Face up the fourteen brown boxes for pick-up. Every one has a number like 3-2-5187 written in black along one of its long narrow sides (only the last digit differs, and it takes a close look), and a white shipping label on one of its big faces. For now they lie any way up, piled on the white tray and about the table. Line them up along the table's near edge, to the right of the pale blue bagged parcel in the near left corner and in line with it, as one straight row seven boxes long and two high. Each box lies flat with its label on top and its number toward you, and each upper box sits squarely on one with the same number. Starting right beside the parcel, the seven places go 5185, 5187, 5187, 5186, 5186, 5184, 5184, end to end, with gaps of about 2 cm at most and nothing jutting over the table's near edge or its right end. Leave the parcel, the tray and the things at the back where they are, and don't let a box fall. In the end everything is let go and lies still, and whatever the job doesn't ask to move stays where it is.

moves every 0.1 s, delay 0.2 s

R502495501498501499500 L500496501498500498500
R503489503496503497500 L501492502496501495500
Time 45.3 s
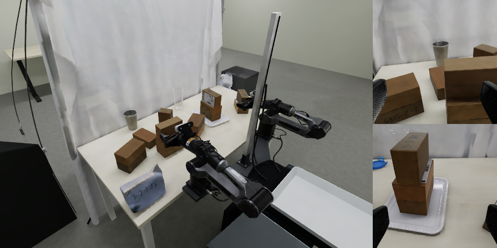C534 R589655539437530571575499567100 L477642443434514574575506566100

R505471507493505495500 L502479506493502491500
R506456511491507494500 L503466510491503487500
R505442517489509492500 L503456516488504483500
R504435521487509491500 L503452520485505481500
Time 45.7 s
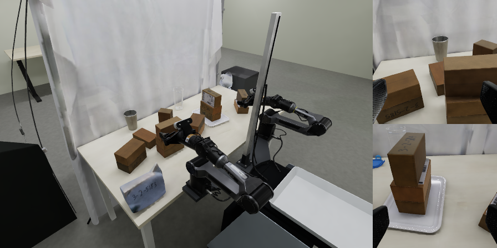C534 R590649540440535572577500564100 L477639443435522573575505566100

R500435526485509491500 L503454525483506480500
R497437528483508491500 L504458528482506480500
R495448529484506492500 L504466528482506482500
R493456528485504493500 L502471526483504484500
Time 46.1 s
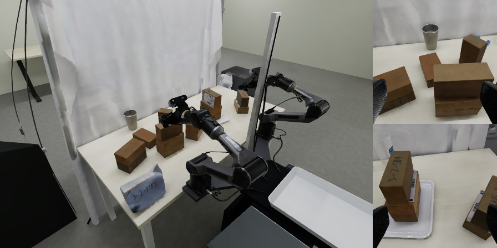C534 R591626548452550572583501555100 L479623449446547570580500561100

R494471522489503495500 L499481518487503490500
R497481516494503496500 L499487512491503495500
R500492509497502497500 L501494506496503497500
R501497505 L501496503
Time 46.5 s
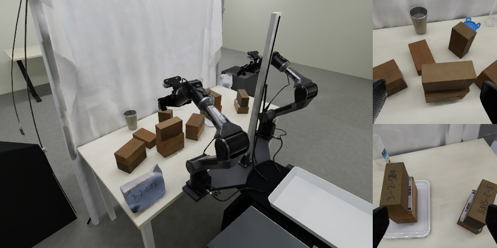C534 R589611556459563566586504551100 L480615456458566562582498557100

R501500503 L501498502
R501500503 L501498502
R501500503 L500498502
R501500503 L500498502
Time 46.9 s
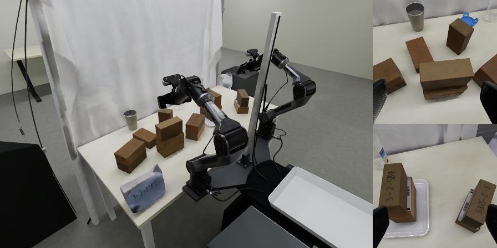C534 R589610557460565565587503550100 L481614457460568562583498555100

L500498502
hold
hold
hold
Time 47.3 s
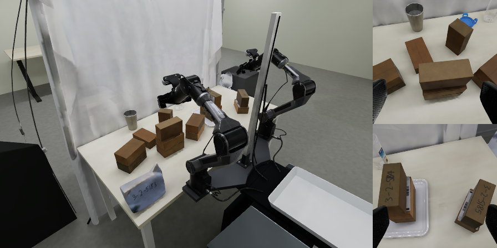C534 R589610557461565565587503549100 L481614457461568562583498555100

hold
R494502498498499502500 L503502504499504503500
R489505496495498503500 L506504508499509505500
R473511492489494507500 L512510516496519512500
R459516488483491510500 L516517523494528519500
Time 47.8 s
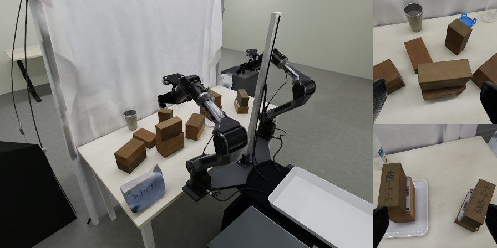C534 R588610557461566565587503549100 L481613458462568563584498553100

R441521482476488512500 L520524528491536526500
R430523478472486513500 L519528530489539531500
R424523475470486511500 L519530532488540534500
R423522474470486510500 L519530532489540536500
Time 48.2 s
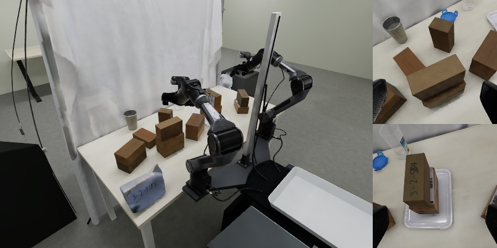C534 R575615553450573547581520556100 L487619464470566569595519523100

R422520474470488508500 L521530532490540536500
R423519474470490507500 L522530532490540536500
R424517473471491506500 L524531533490539536500
R425517472472492505500 L525532533490539537500
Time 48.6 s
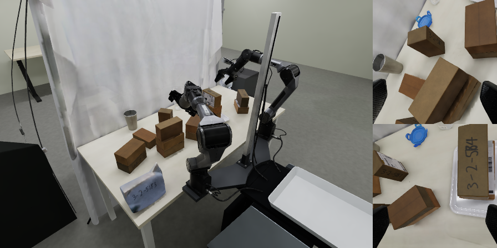C534 R549624546439579512570546555100 L492629475478566572581554476100

R426519471473493504500 L527534533491540536500
R427520471474494503500 L529535533492540536500
R429521470475496502500 L531537533492541534500
R430522470475496502500 L532539533492540534500
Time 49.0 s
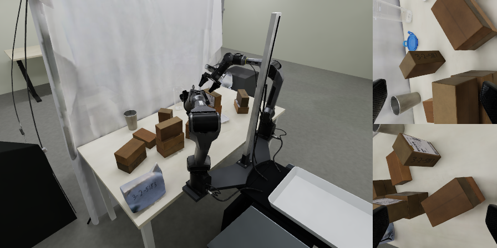C534 R524631538437576482564563544100 L499640487484568572535572440100

R432523469475497502500 L529536530493536530500
R433524468475498501500 L527532527494532525500
R443521471478499501500 L519521520497523518500
R453517474481499501500 L514512514499516512500
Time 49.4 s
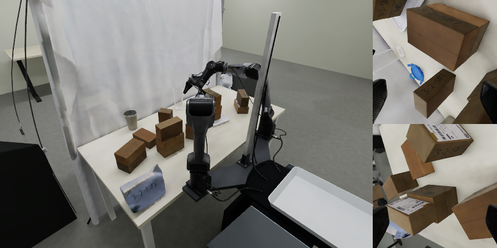C534 R500640529438568461562573528100 L508652498490572569481567428100

R469508484488500502500 L507504507500507505500
R481501492493500503500 L503500502501502501500
R491495497497500503500 L502498501
R495492498498500503500 L502498500
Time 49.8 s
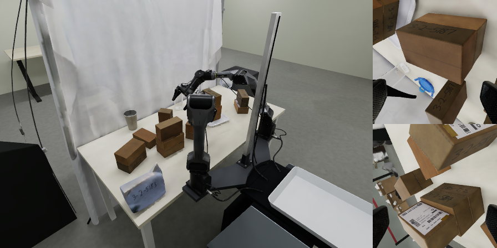C534 R485649523438561450563576515100 L511657502492573568462561430100

R498492497 L502498500
R499492497 L502498500
R499493497 L502498500
R499493497 L502498500
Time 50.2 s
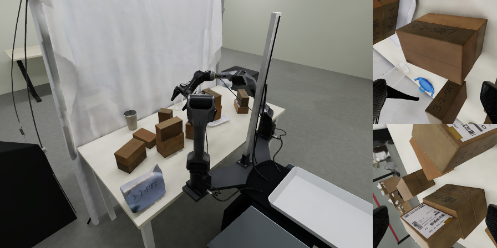C534 R484649523438560449562577514100 L511657502492573568463561430100

R499494498 L502498500
R500495498 L502499500
R500496499 L501499499
R501497499
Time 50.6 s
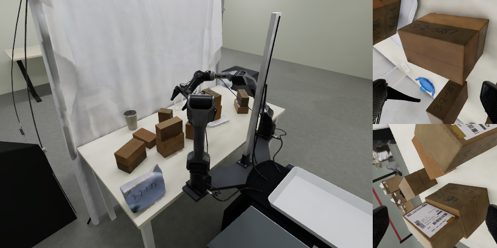C534 R483648522437558449562578513100 L512657503493573568463562430100

R501498500
hold
R501498500
hold
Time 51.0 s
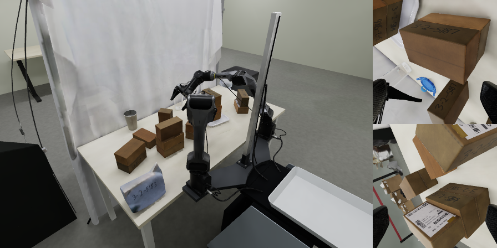C534 R483648522437558449561578513100 L512656503493572569463562431100

hold
hold
hold
hold
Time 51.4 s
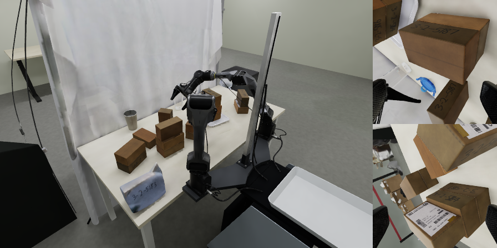C534 R483647522437558449561578513100 L512657502493572569463562431100

hold
R505498505502501500500
R509495510503502499500
R523491520507503497500 L505503499498501500500
R535489530511505495500 L510505497497503501500
R556490537519505490500 L508509505488500504500
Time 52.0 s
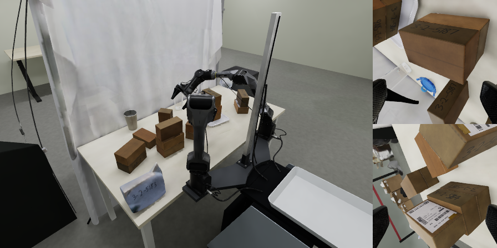C534 R485645523436558449561578514100 L512657502493572569462562431100

R570490539526505487500 L503514513479496507500
R580493537532504484489 L481510526474489508500
R583496536535503482489 L462505534473484509500
R582498537538503482494 L446500538477482510488
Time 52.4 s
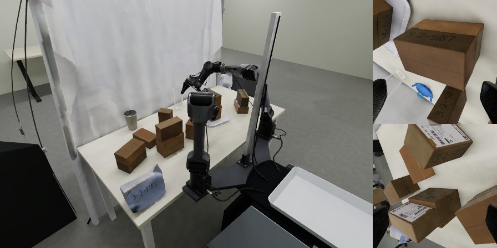C534 R503640533440573466567568528097 L514659505489580559459550424100

R580497540539504482500 L437497538480483511488
R577496545541504483500 L430496537485486514493
R574493549543504485500 L425495537488488517500
R557500548538503488500 L432499531492492517500
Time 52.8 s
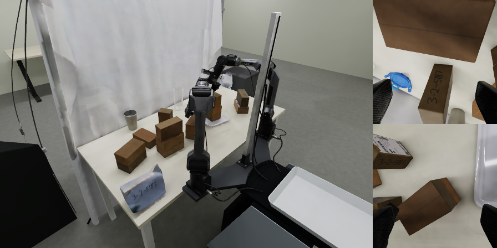C534 R531639543456590501578537551089 L498659518472589535471527408089

R540507546531502491500 L441503525494494516500
R516514531518501495500 L463507515496497509500
R500517518508500498500 L480509509498498504500
R495511510 L491505503
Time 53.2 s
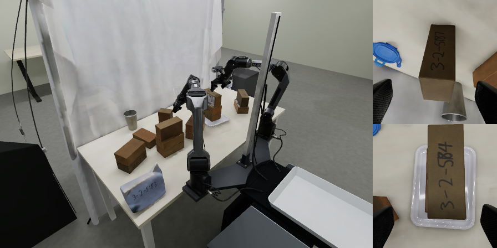C534 R550640557469588536581505558089 L477659529455585526474516405088

R496507507 L494502500
R497506507 L495500499
R498506506 L495500499
R498505506 L495500498
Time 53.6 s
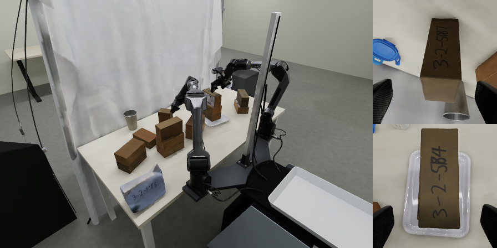C534 R550642559469587539581503559089 L475661531453585526474515405088

R498505506 L495500498
R499504505 L495500499
R500503503 L495500499
R500501502 L497500499
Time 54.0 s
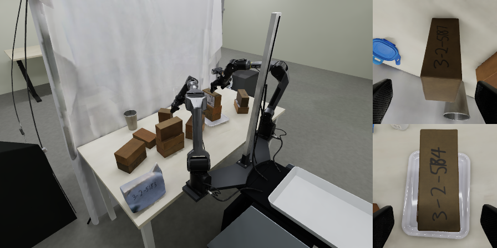C534 R549643560469587540581502558089 L475661531453585526474515405088

hold
hold
hold
hold
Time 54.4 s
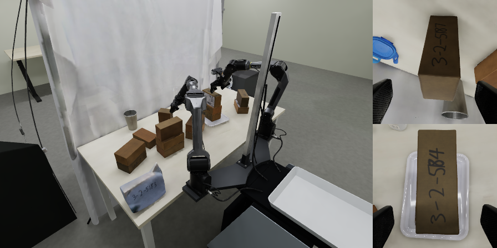C534 R549644561470587540581502558089 L474661531453584525475514404088

R497506504 L495507499498499500500
R495512508 L490514499496498500500
R492525514 L482526501495497501500
R489534518500501500500 L477536503494497501500
R489535518 L478536504494498500500
R489531517 L480533504495498500500
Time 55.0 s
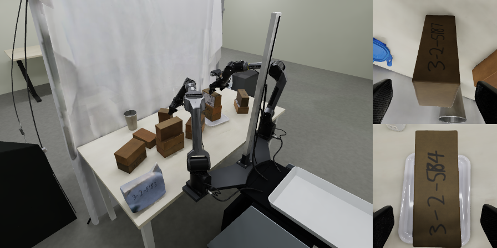C534 R548649564470587540582502558089 L470666531452585521477511403088

R492521512 L487522504497499500500
R494514508 L492514503
R497506504501500501460 L497506502499500500460
R499502502501500500460 L499502501500500500460
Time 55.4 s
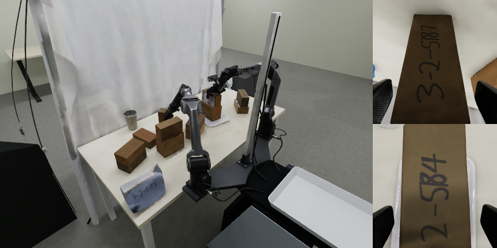C534 R544659569470587540582501557089 L463677531451586514480505402088

R500500500500500500468 L500500501500500500468
R500501499500500500486 L500500500500500500485
R500501499500500500489 L500500500500500500486
R500500499500500500489 L500500500500500500487
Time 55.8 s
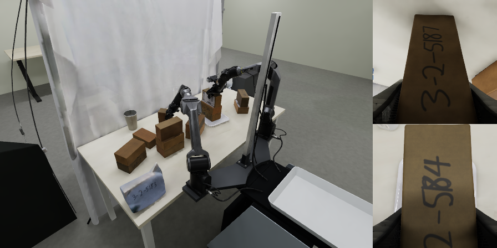C534 R544660570470586541582502557054 L463678531451586514480505402055

R501493499499500500489 L500491500501500500487
R501486498 L501483500503501500490
R503468496500499500490 L503467499506502499490
R504450495500498500490 L505452499509502498490
R522445490503486491490 L513436495518494493490
R539448484505473481490 L521427489525485488490
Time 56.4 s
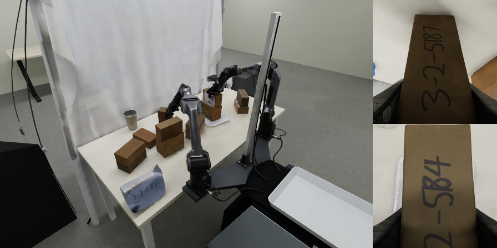C534 R545657570472587540582500557054 L463674531451586516479507402055

R555467477506462473490 L531432481529475481490
R562483473506457469490 L538439478531469476490
R564491472508454469490 L543452475530465471490
R564494472509453470490 L547461474528463468490
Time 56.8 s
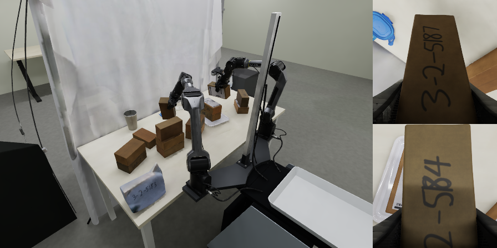C534 R559644565480591537560482578054 L469652526457586528500531405055

R566496475511453470490 L548470474524461466490
R568497479513454469490 L548476474522460464490
R572504487513460465490 L547482475518459463490
R575510495513466461490 L547487475515458462490
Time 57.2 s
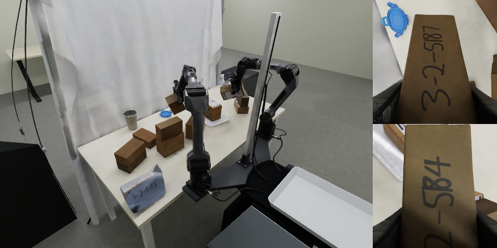C534 R582643557492593537503463593054 L484641515471589536551546428055

R576517507510476457490 L547491477511457462490
R576520515509484453490 L547494478509457461490
R572524522507492451490 L546497480505456461490
R567526527506496451490 L546500481502456461490
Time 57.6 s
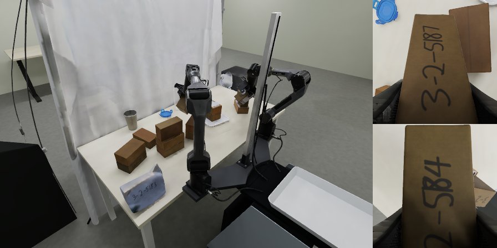C534 R608647557516586548453464581054 L500639505487592538592525469055

R553533529506498456490 L546502484498456462490
R540541529506498460490 L546504485495456462490
R524542522506498474490 L545508487490456463490
R513540515505499484490 L544511489487456464490
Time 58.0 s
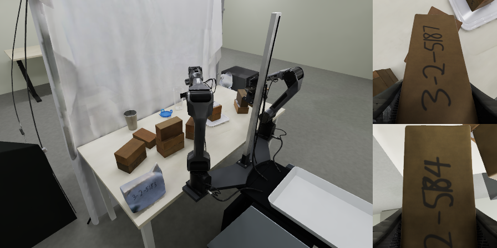C534 R630656565555564554435491576054 L517641498506594534597487520055

R506528508505500494490 L544515492482456466490
R503518504504500497490 L544520494478456468490
R503506502503501498490 L543525496474457470490
R504500501 L542529497471457471490
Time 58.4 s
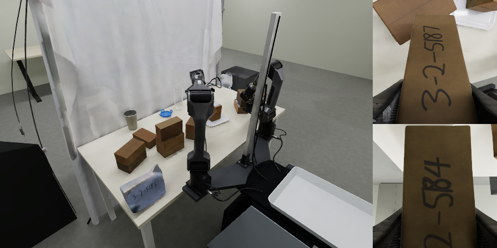C534 R634670570564552557433501574054 L532644495524593527565464567055

R504497500 L540538499467460474490
R504496500 L539546501465463477490
R504495500 L530550499470475483490
R504496500 L521549498477486489490
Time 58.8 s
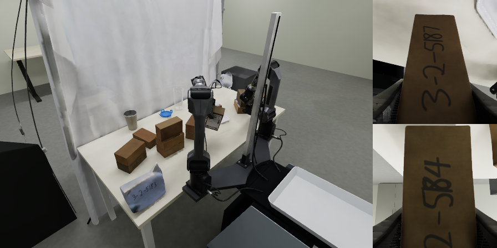C534 R634672570564551558433501574054 L545654495541590512516480597054

R504495499 L510534500488495494490
R504494499 L503520504496499498490
R503495499 L501507505
R502496499 L502501504
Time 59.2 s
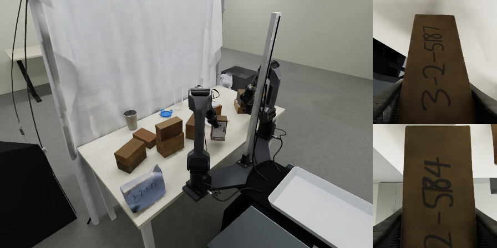C534 R634671570564550558433501574054 L550669494549587496500504600054

R502497500 L503498504
R502497499 L503498504
R501497499 L502498504
R501497500 L502498504
R501498500 L503498503
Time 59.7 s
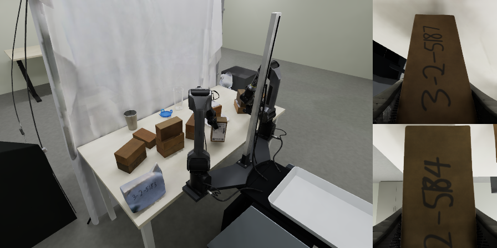C534 R634671570565550557433501574054 L550670494549587495501505600054

L502498502
L502498501
hold
hold
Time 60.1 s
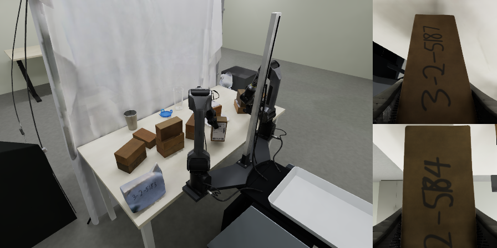C534 R634670570565549558433501575054 L551670495550587497500504600054

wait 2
R499506500 L501505501501499499490
R499512501 L502510502
R499520501 L502518501
R499526501500499501490 L502525499500499499490
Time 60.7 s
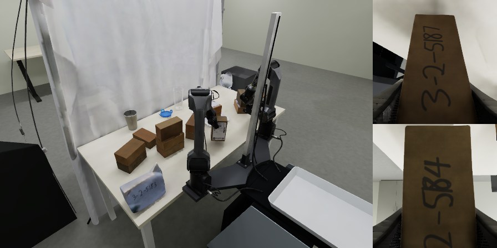C534 R635671570565549557434501575054 L551670496550586498499502600054

R499523501 L501524497
R498519501 L501520496
R498512501499500502536 L501512497499500500534
R499508500499500502536 L500507497499500500534
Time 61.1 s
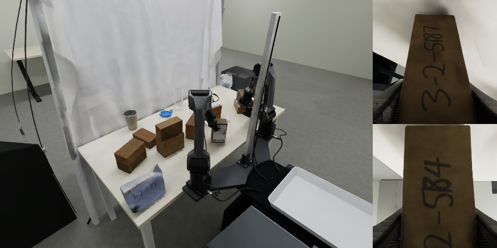C534 R635677570565548558433501574054 L552675497551586501498501600054

R499506499499500501524 L500506496498500500523
R499506499498500501505 L499506495498501500505
R496502495 L496499494
R493498492 L493492493
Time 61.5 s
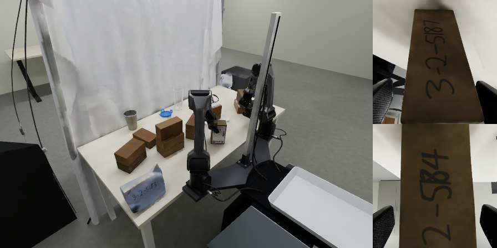C534 R635678570565548558433500575088 L552676497552585502498500600086

R483489483499501501500 L483477493498500502500
R474480476 L474462495500499503500
R465482463498506509500 L468447496511497506500
R458487453496511518500 L466439495521496508500
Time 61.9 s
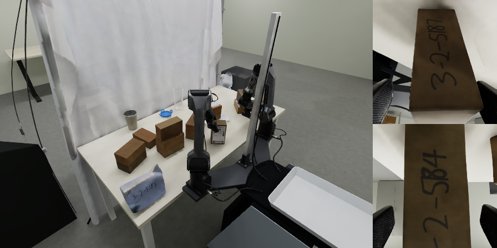C534 R631675567565549559433500574088 L550672497552585501498500600086

R469495453498524528512 L494452487533503509512
R482500457501536535512 L522469481541511509512
R492501466503544535506 L539498477544519513506
R494500472505547534500 L546516476543522516500
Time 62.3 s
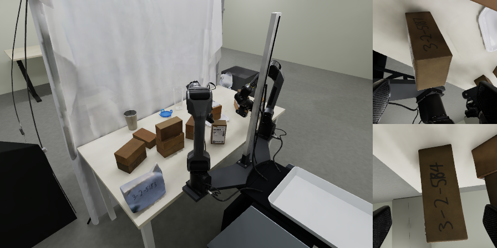C534 R620671553562562548447488584096 L543653495546585525498473596095

R495499478506549532500 L533534476539521524500
R495497482507550530500 L521543475537519531500
R493495487508551528500 L507547476533519537500
R492494490508552526500 L499547477531520542500
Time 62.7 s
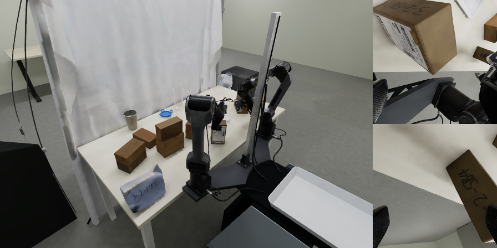C534 R619672542554582521503473596099 L557659486540576551529436571098

R492493495508553525500 L490539482529520546500
R492491498508553524500 L484532486527519548500
R492490502509553522500 L483520492526520549500
R492488505509553521500 L484513495526520550500
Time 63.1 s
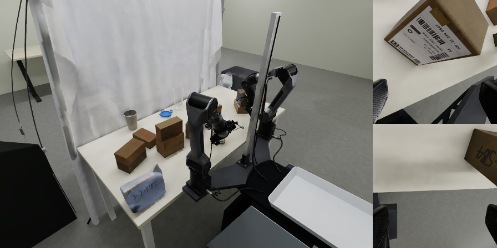C534 R616671538536593501563475573099 L556676478521569569572441537098

R494487509509554521500 L494509505523519544500
R496486512508555520500 L503506513520518537500
R498486515508555520500 L504505517513511521500
R500485517508554519500 L504504517507506509500
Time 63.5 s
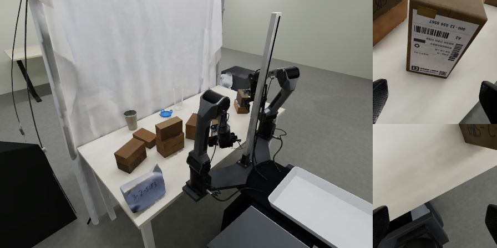C534 R614668538513599494597489521099 L550682478505556583598482507098

R503484520508554518500 L504502512504502501500
R506484522508555518500 L503500507
R510484523507555518500 L503499503
R514484524507555518500 L503499502
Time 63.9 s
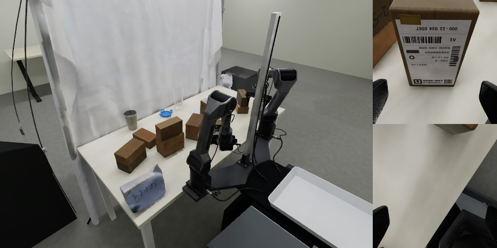C534 R614664544491600499591507459099 L550684482503551586600495499098

R518484524507554518500 L502499502
R521485524506554518500 L502499502
R524487523505554519500 L502499501
R527489522504554520500 L502500501
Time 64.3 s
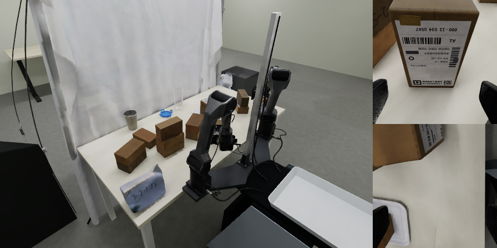C534 R619660551476596513547523415099 L550684483504550587600495499098

R530492519503554522500
R533494517503553523500
R534497514503553525500
R534499511503552527500
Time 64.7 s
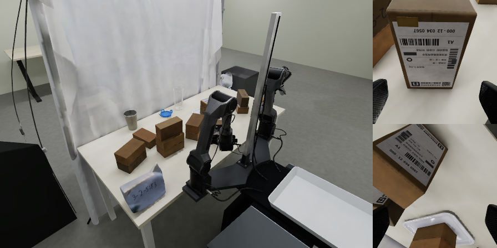C534 R629656558470589533483529406099 L550684483504549587600494498098

R529505512502543528500
R523510513502535527500
R512512512501519519500 L498501498499500501500
R504512510501507511500 L496502497
